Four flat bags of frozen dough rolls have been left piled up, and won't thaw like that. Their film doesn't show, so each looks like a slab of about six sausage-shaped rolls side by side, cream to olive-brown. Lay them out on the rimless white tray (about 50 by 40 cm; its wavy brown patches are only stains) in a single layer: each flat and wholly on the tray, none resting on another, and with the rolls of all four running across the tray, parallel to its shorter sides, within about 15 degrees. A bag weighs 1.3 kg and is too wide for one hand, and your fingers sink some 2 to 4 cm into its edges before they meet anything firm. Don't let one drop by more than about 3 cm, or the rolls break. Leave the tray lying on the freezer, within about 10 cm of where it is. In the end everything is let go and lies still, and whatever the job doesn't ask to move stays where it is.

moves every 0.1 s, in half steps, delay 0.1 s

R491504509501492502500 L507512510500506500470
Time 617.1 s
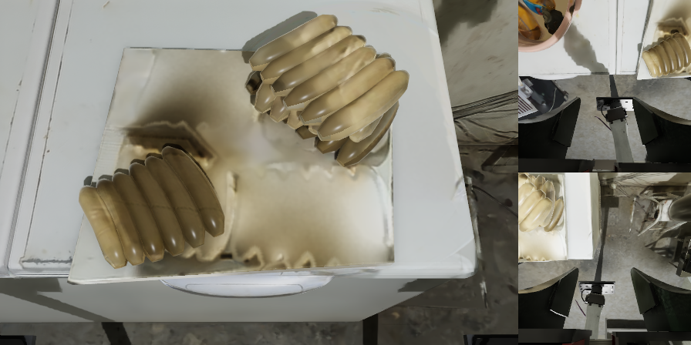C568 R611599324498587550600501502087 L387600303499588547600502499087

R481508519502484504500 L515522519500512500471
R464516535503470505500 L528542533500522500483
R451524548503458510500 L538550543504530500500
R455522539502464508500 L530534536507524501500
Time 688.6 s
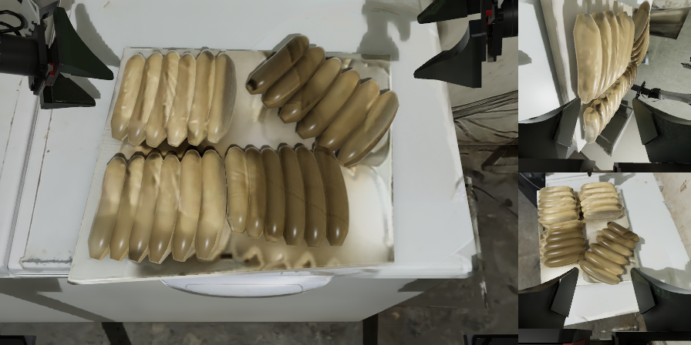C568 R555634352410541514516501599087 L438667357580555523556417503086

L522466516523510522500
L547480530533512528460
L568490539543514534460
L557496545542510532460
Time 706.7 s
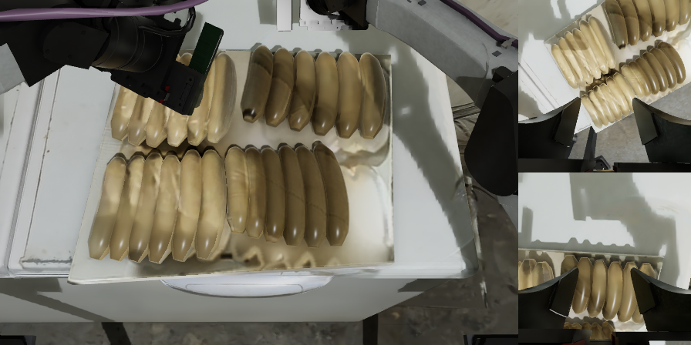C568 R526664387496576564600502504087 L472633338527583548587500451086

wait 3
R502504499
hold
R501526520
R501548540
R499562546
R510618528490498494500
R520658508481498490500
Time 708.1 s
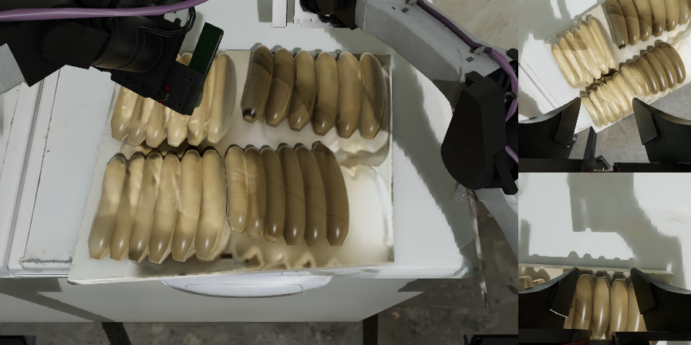C568 R524672396495574568600503503087 L472633338527583548587500451086

R505590475489496497500
R493580456485492497500
R478564441481490499500
R472562420474486498500
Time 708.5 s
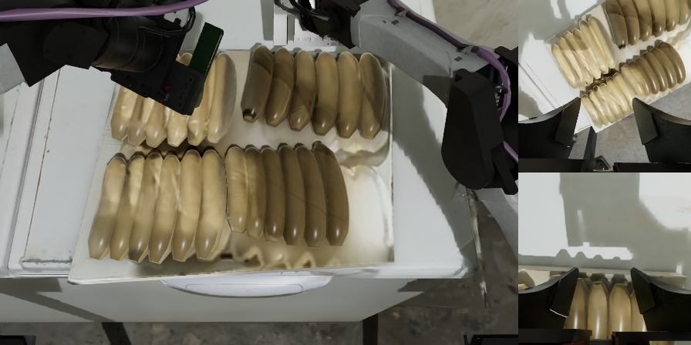C568 R525682394496575566600502503087 L472633338527583548587500451086

R466570396468484494500
R465574385464482492500
R460574376461480491500
R461576378460478492500
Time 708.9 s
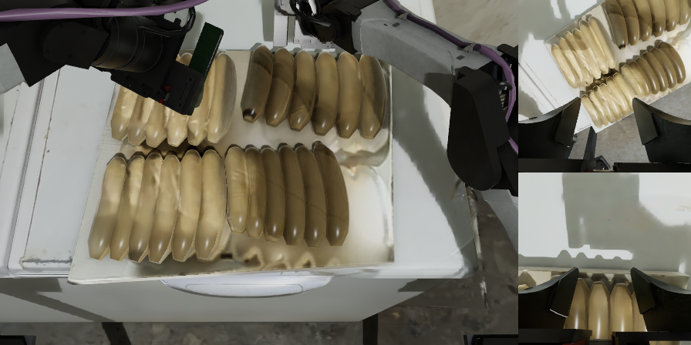C568 R525681393496573568600504501087 L472633338527583548587500451086

R462578380459478490500
R462578380459478490500
R464580383459478490500
R465578385459478490500
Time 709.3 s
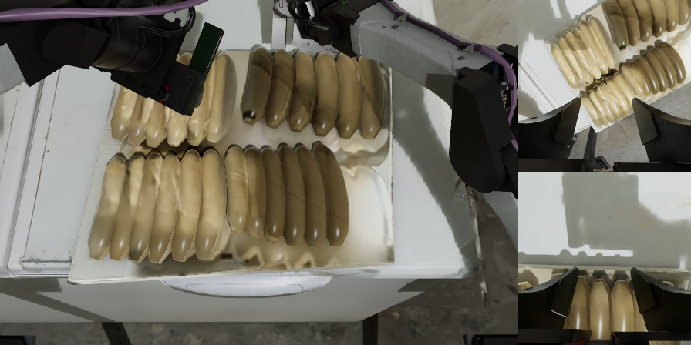C568 R524681392496573568600504501087 L472633338527583548587500451086

R462578380459476490500
R462580380459476490500
R463578382459476490500
R464580383459476490500
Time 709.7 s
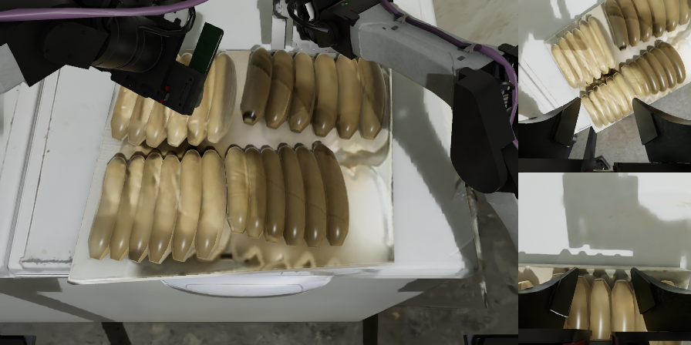C568 R524681392496572569600504501087 L472633338527583548587500451086

R464582383459478490500
R465582385459478490500
R465582385457476491500
R465582385457476491500
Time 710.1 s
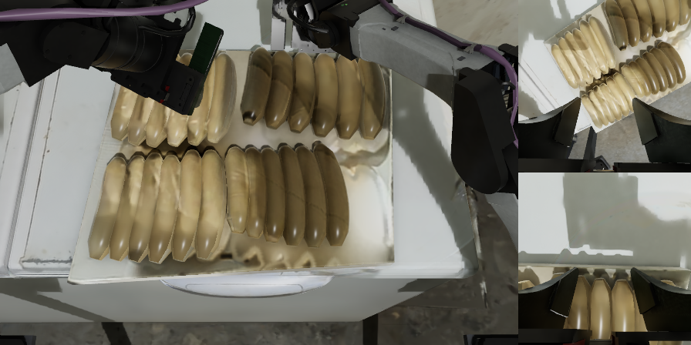C568 R524681391496572569600504501087 L472633338527583548587500451086

R465582385457476491500
R477568413466482491500
R486556439473486492500
R497544463477488491500
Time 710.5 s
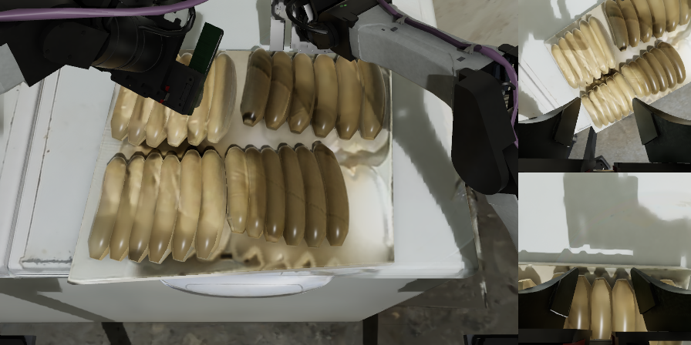C568 R524680391496572569600504501087 L472633338527583548587500451086

R505530488483492493500
R514518513487494493500
R519528515489496492500
R528504506489500492500
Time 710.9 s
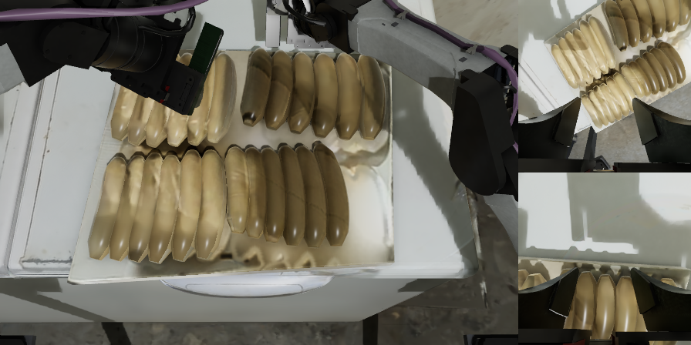C568 R521676391493573568600506505087 L472633338527583548587500451086

R532478488488500490500
R534442478489502492500
R534402475493502495500
R529400487
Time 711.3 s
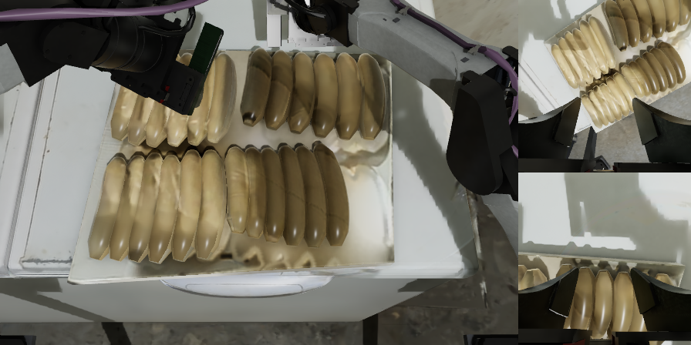C568 R522675388495577563600502506087 L472633338527583548587500451086

R521412501
R515446508
R518482504
R518492504
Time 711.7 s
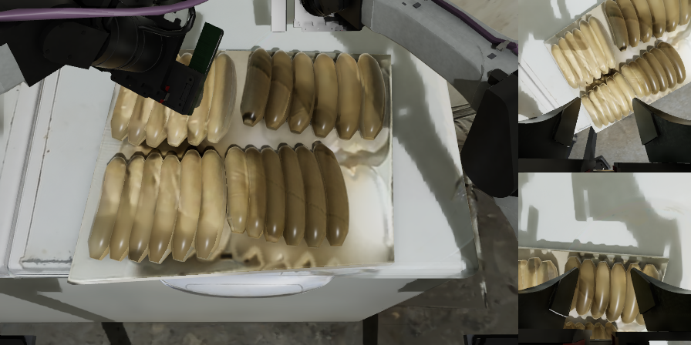C568 R523664387494576564600503506087 L472633338527583548587500451086

R515490508
R512490510
R508496507
R508500507
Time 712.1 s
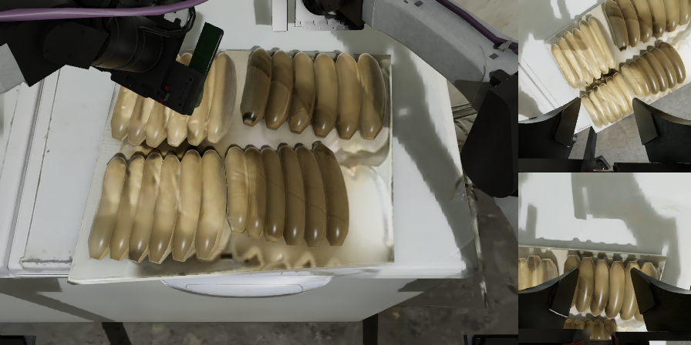C568 R524663386495577564600502506087 L472633338527583548587500451086

R508500507
R505500506
R505502504
hold
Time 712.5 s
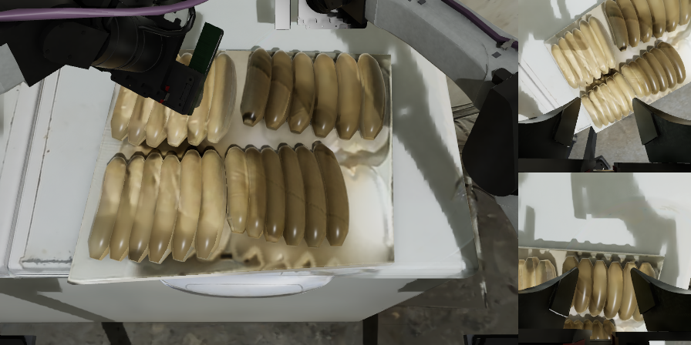C568 R525663387495577564600502505087 L472633338527583548587500451086

hold
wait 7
R506484486502496499500
R515468472503492501500
R528436449504484500500
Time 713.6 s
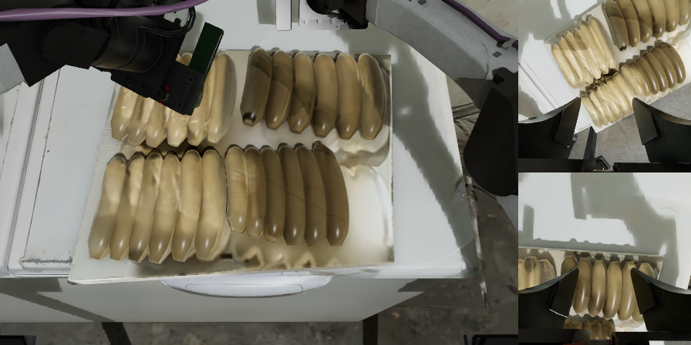C568 R526664386496578563600501506087 L472633338527583548587500451086

R533396442509478504500
R540380438515474508500
R547388435515472508500
R550422436512474505500
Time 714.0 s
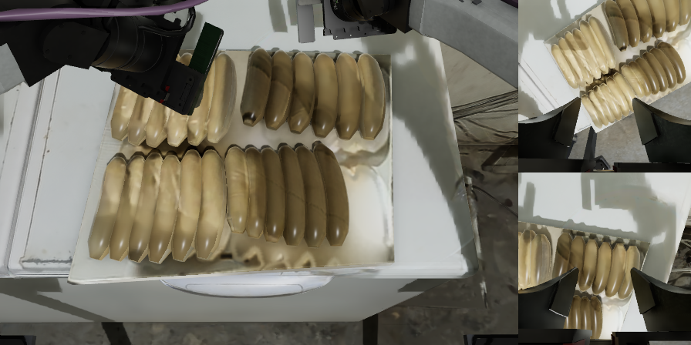C568 R533652374489577562599501516087 L472633338527583548587500451086

R545450438508474503500
R538470444505476502500
R537474442505476502500
R539466441506476503500
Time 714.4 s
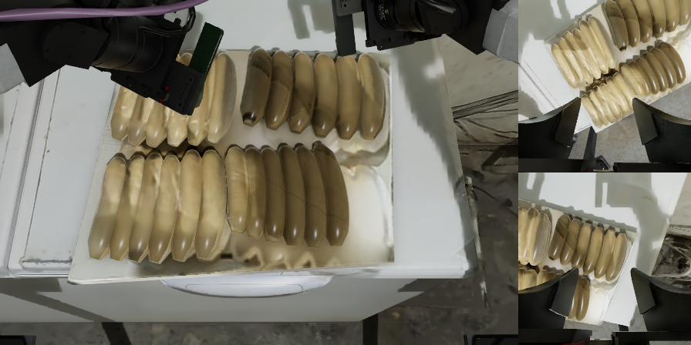C568 R542643363482575563596501527087 L472633338527583548587500451086

R538462444508476503500
R536460448509478504500
R531468452506480503500
R525480458504482503500
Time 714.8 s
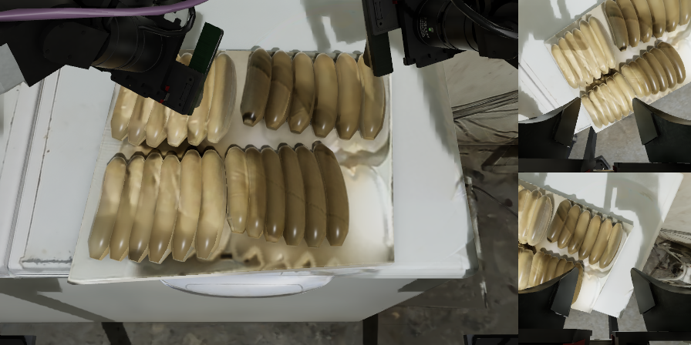C568 R549636353475573563593501536087 L472633338527583548587500451086

R522488464503484501500
R518496466500486500500
R511500474498488501500
R510500477498490501500
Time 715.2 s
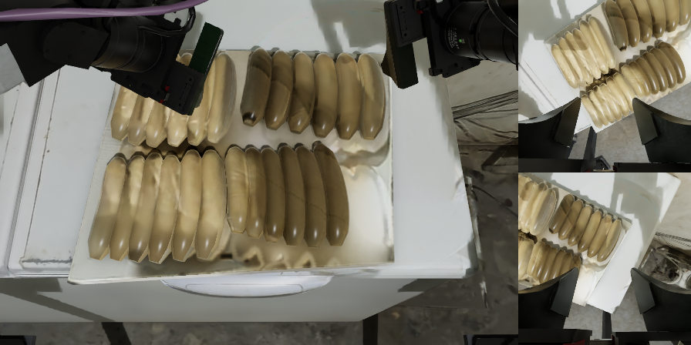C568 R553633349470571563591500542087 L472633338527583548587500451086

R510504477497492499500
R511504474497492499500
R511504474497494499500
R513504473496494500500
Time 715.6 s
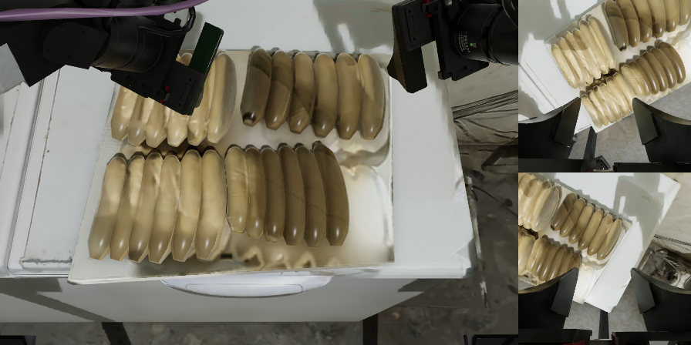C568 R554631347468570563589500545087 L472633338527583548587500451086

R515504472495494498500
R512508476495496498500
R509512479493496499500
R506516481492496497500
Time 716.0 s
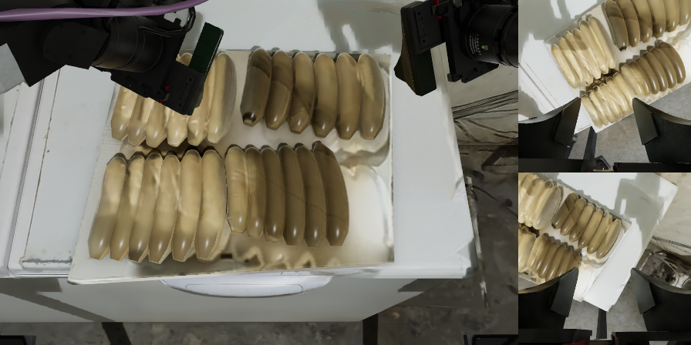C568 R555630345466569564588500547087 L472633338527583548587500451086

R505518484492498497500
R505516484493498499500
R505516484493498499500
R504514487493498499500
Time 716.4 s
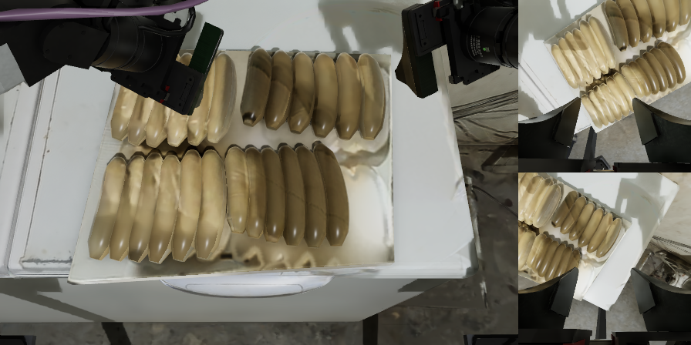C568 R556630345466570563588500548087 L472633338527583548587500451086

R503506492
R502502495
hold
hold
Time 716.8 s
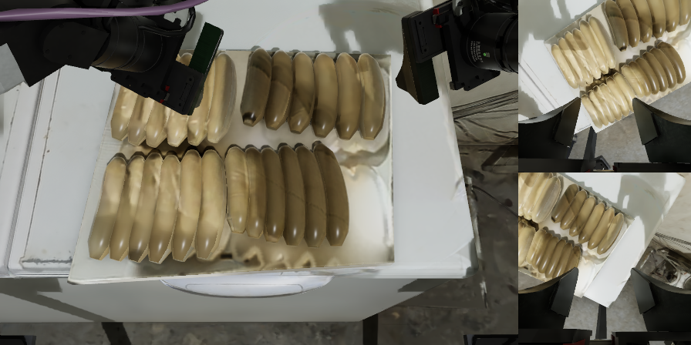C568 R556632343466572560588501548087 L472633338527583548587500451086

hold
hold
hold
hold
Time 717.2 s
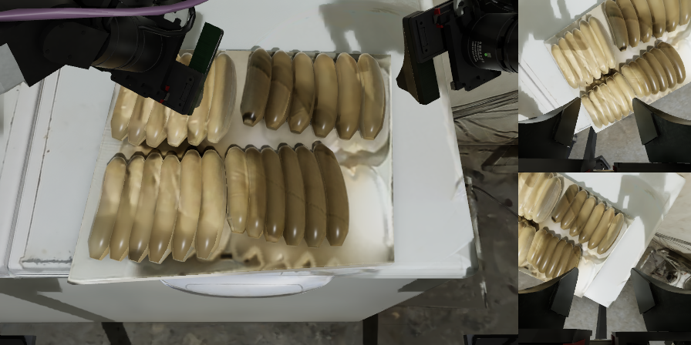C568 R556632343466572561588501548087 L472633338527583548587500451086

hold
hold
hold
hold
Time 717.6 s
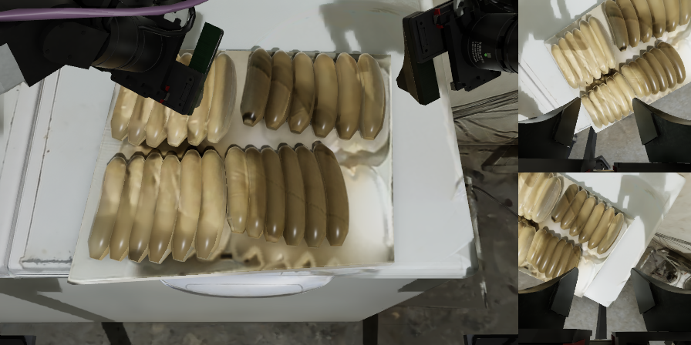C568 R556632343466572561588501548087 L472633338527583548587500451086

hold
hold
hold
hold
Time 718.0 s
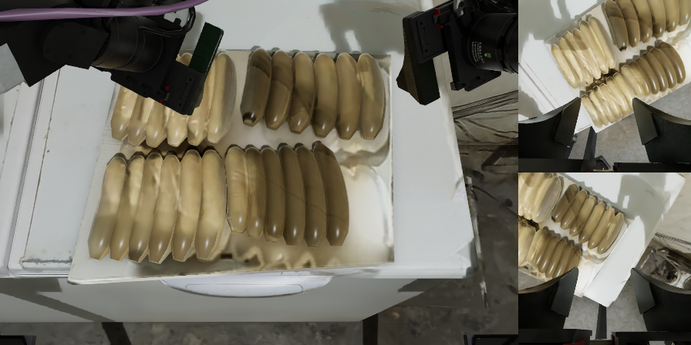C568 R556632343466572561588501548087 L472633338527583548587500451086

done
